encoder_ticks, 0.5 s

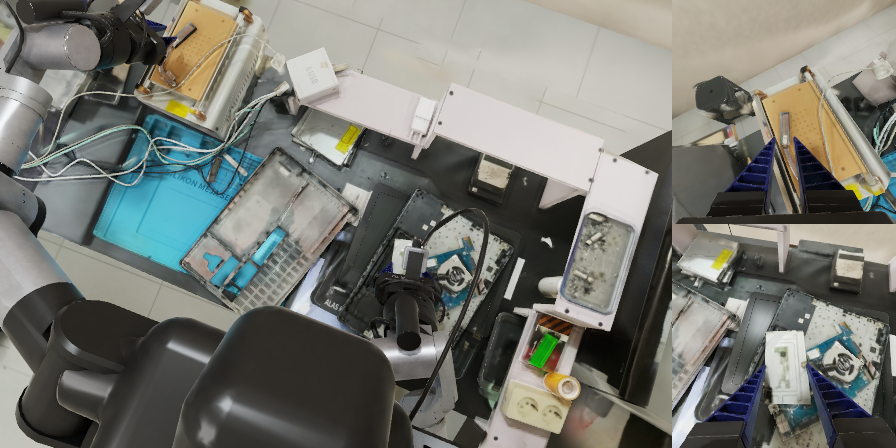R joints 13 -19 30 -141 5 81 -71, 274 -139 90, 57 12 -82, 21 -98 0, 60. L joints -39 72 -34 -60 99 42 133, 540 469 166, 63 -18 -76, -41 -90 -13, 28. Camera 180 -25 1123, 12 5 -99, 35 -94 0
2192,1827,2388,445,2103,2966,1236,60,1600,2862,1660,1366,3172,2527,3560,28

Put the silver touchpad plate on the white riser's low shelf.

2093,1840,2402,476,2086,3025,1264,50,1669,2947,1625,1179,3094,2453,3350,28
